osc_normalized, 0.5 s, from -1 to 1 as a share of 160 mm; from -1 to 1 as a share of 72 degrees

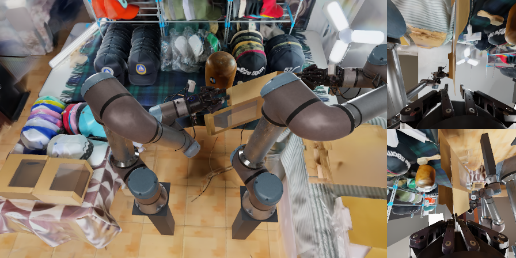R 417 -354 418, 22 95 -22, -97 23 2, 3. L 347 -71 377, 35 -93 8, 94 35 -3, 36. Camera -346 7 1198, 53 5 -85, 5 -100 -2

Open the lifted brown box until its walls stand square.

[0.002, -0.001, -0.002, 0.000, 0.000, 0.000, 0.99, 0.007, -0.015, 0.006, -0.001, 0.001, 0.000, 1.00]
